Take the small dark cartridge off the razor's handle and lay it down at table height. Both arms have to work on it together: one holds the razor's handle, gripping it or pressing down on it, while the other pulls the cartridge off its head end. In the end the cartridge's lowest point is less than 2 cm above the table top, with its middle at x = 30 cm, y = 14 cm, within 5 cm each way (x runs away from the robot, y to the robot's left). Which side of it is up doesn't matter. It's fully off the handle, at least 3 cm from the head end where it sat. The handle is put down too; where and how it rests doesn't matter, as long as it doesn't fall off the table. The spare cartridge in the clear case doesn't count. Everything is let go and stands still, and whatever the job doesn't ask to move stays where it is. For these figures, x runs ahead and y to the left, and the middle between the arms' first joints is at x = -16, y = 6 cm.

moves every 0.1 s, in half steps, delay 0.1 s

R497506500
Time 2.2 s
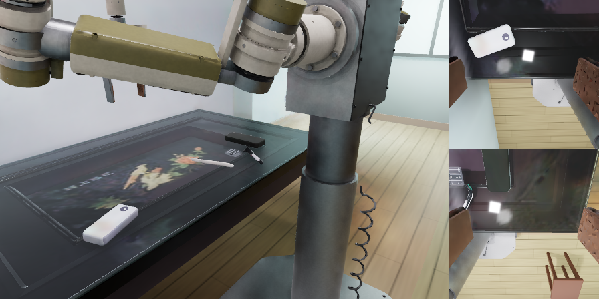C521 R551544599499600499564501577084 L437545454500600500564500577084

R492520499503506497500
R485544494506512495500
R476566486506514492500
R469584479506518492500
R465600467509522492500
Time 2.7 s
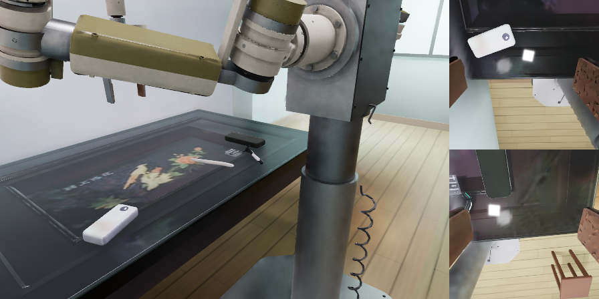C521 R545557597503600503573496568084 L437545454500600500564500577084

R465612454508522494500
R463620440507520496500
R466624427506522498500
R470624411503522500500
R476618398500520503500
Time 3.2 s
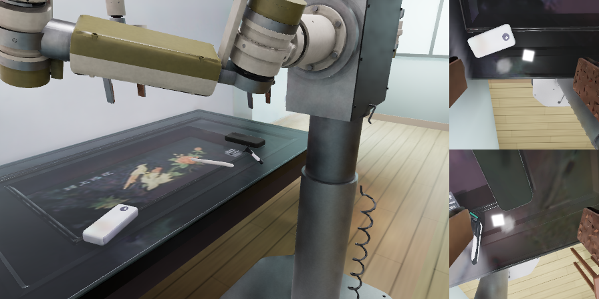C521 R535588580506600508587491548084 L437545454500600500564500577084

R481610389498518504500
R485598385495518504500
R489584387494516505500
R493568397492514506500
R497552409491512505500
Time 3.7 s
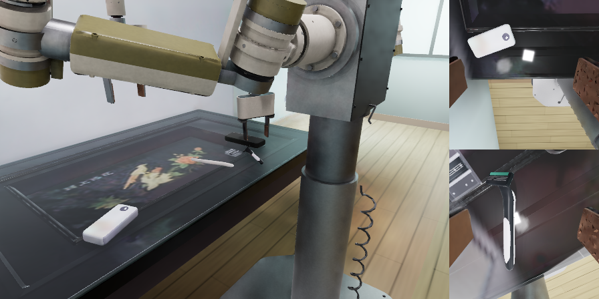C521 R531613550501600502595498530084 L437545454500600500564500577084

R501536432494508502500
R501520460497504503500
R501506486
R500500500
hold
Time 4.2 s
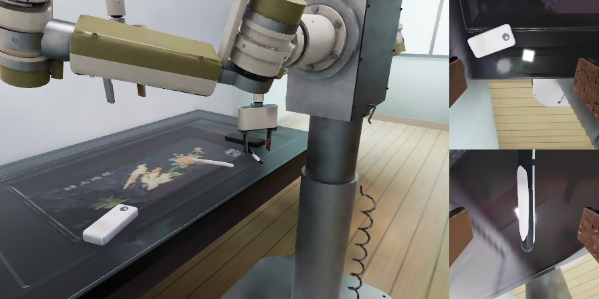C521 R531617542500600499596500527084 L437545454500600500564500577084

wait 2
L500504510
L506512539501502494500
L514526577503506487500
L526542613503508482500
L542560642504508476500
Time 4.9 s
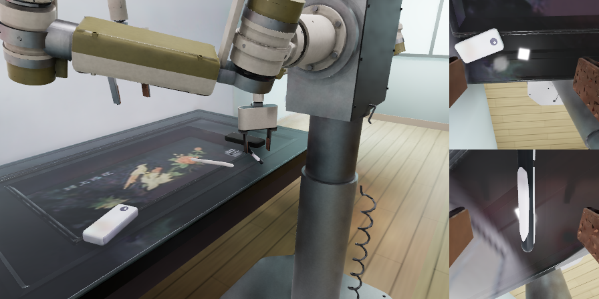C521 R531617542500600499596501527084 L440551473510599502567491574084

L561578665505508472500
L582594678506506469500
L605606683506506469500
L626616681506504469500
L647618672506504469500
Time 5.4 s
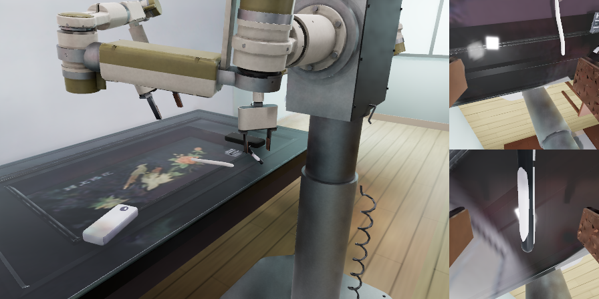C521 R531617542500600499596501527084 L461574516534594508564470571084

L659614654506502469500
L662604633505500472500
L654590608504500476500
L636570583503498479500
L604550557503498485500
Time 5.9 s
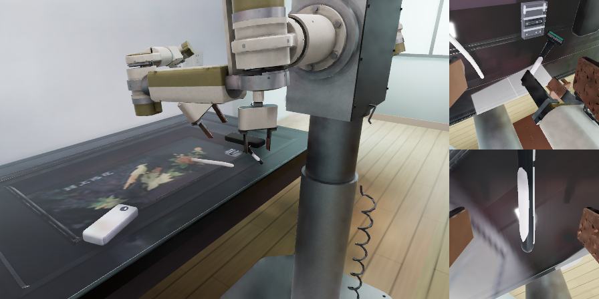C521 R531617542500600499596501527084 L500599549555582513555452569084

L565530532502500493500
L526512512
L506502501
hold
hold
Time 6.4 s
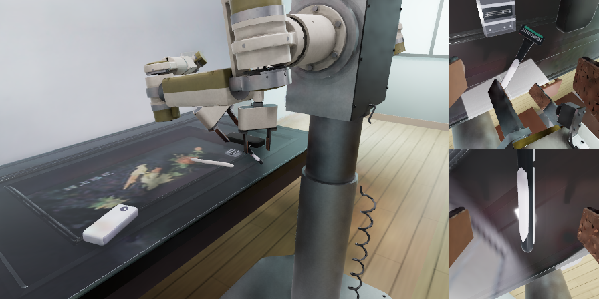C521 R531617542500600499596501527084 L508602553558580514553450568084

hold
hold
R502508496500500500460 L503506500500500500484
R504514492500498500460 L506512498500500500484
R505514491500498500468 L506512498499500498493
R505512493500500500484 L506510498
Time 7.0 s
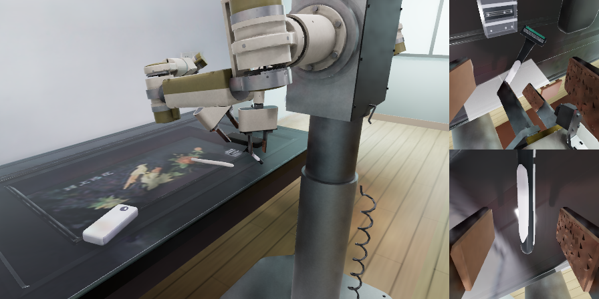C521 R531619541499600499596501528040 L508604553558580514553450569069

R503512495500500500493 L506508501
R502514496 L507508499
R503512497 L506508501
R503510497 L504508499
R500510497 L504506499
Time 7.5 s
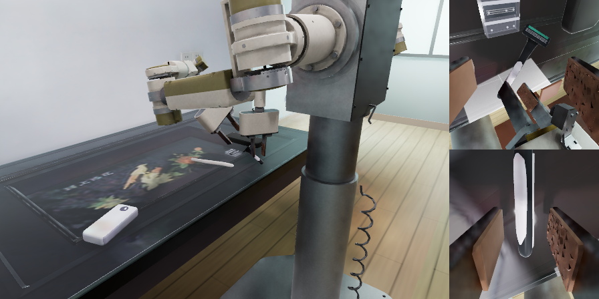C521 R532622540499600499596501528034 L509606552558580514553450569068

R502510499 L504506499
R502508499 L504506502
R502506499 L504504502
R499506498 L504504499
R499506498 L503504500
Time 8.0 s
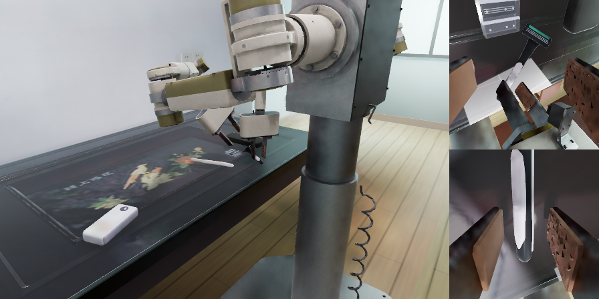C521 R532624540500600499596501528034 L510607553558580514553450569068

R500506500
R502504499 L503502500
R502504499 L503504500
R500506500 L503504500
R500506500 L503502500
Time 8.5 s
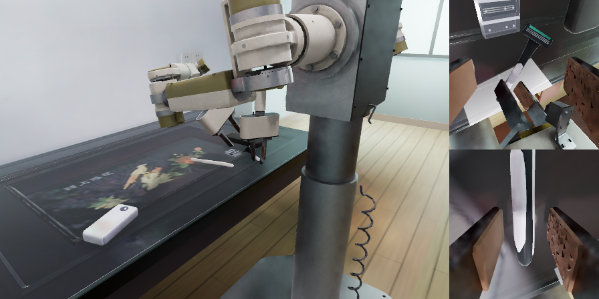C521 R532625540499600499596501528034 L511608553558580514553450569068

R500504500 L503502500
R500504500 L503504500
R500504500 L503504500
R502506499
R500506500 L503504500
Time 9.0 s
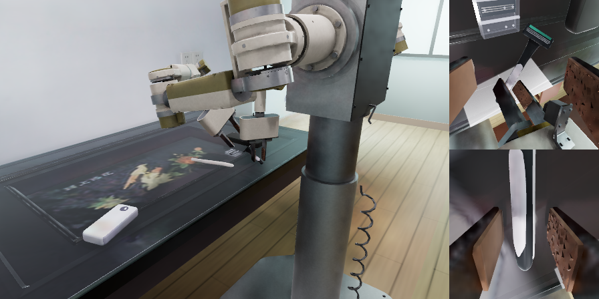C521 R532626540500600499596501528034 L512609553558580514553450569068

R500504500
hold
hold
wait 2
R500500500500498500467
R500500500500498500467
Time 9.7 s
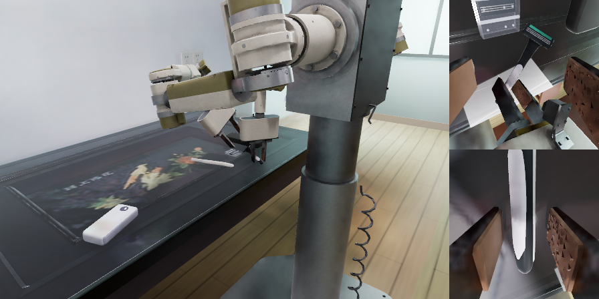C521 R532626540500600499596501528015 L512609553558580514553450569068

R500500500500500500487
R500500500499500498487
R500500500500500500487
R499482498500496503490
R500464497497490503490
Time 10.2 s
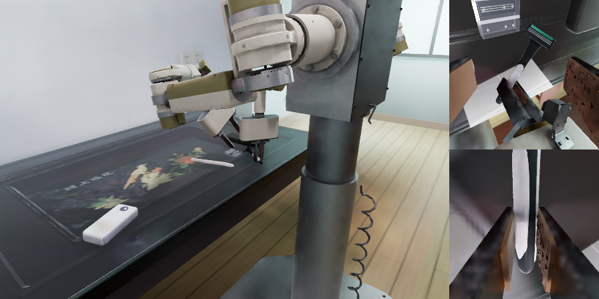C521 R532625539499600499596501529015 L512609553558580514553450569068

R497466500495478507490
R496474501493468511490
R500482503492466512490
R500484503492466512490
R501486502492466512490
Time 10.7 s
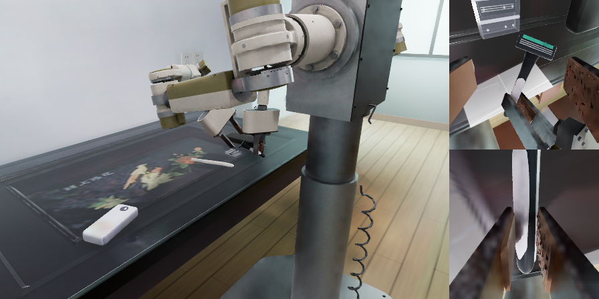C521 R532619539490599490581514557015 L512609553558580514553450569068

R500486503492466512490
R500484503492466512490
R500482503492466512490
R501480502495476509490
R501478502497488505490
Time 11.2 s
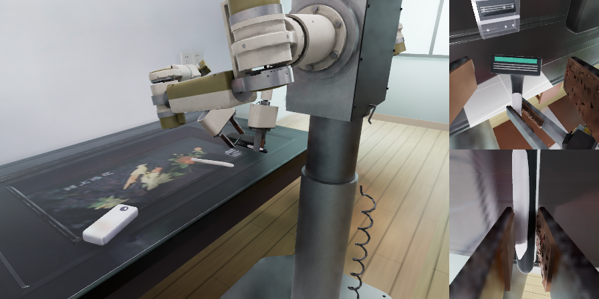C521 R532615539485597480561525575014 L512609553558580514553450569068

R498484501500494503490
R500494503
hold
hold
hold
L500500500500500500460
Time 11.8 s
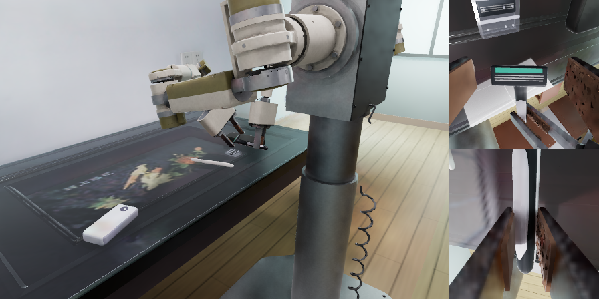C521 R531613539485597479559526576014 L512609553558580514553450569058

L500500500500500500460
L500500500500500500460
L500500500500500500462
L500500500500500500462
L500500500500500500462
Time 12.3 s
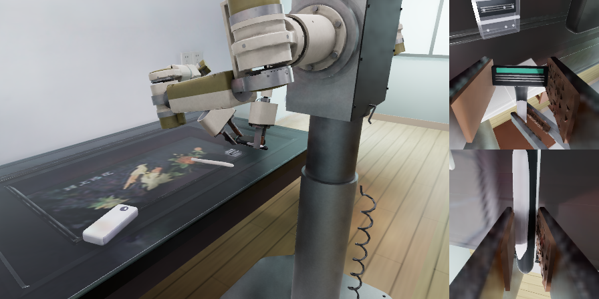C521 R531613539485597479559526576014 L512609553558580514553450569038

L497500503
L495500504
L494500505
L494500505
L495500504
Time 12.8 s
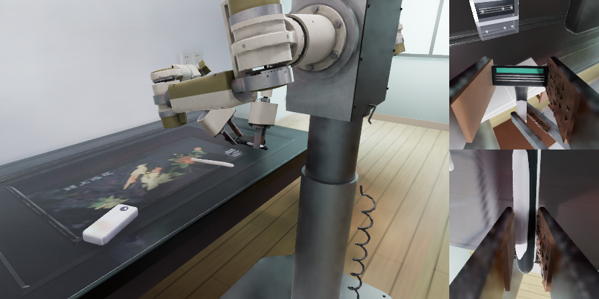C521 R531613539485597479560525576014 L512610553559580513553450568038

L495500504
L495500504
L495500504
L495500504
L497500503
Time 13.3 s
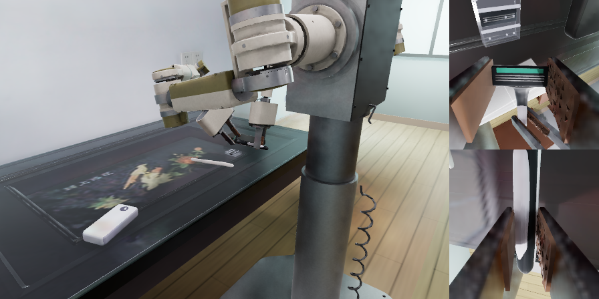C521 R532613539485597479559526576014 L510610554558580514552450569038

L497498503
L497498503
L495500504
L495500504
L497500503
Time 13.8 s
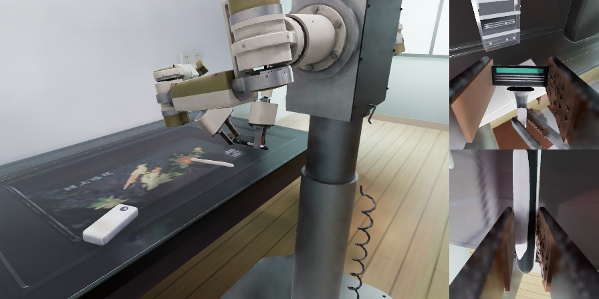C521 R532613539485597479559526576014 L509610555558580514552450569038

L497500503
hold
hold
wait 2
L493504488498500504490
L474514462493500514490
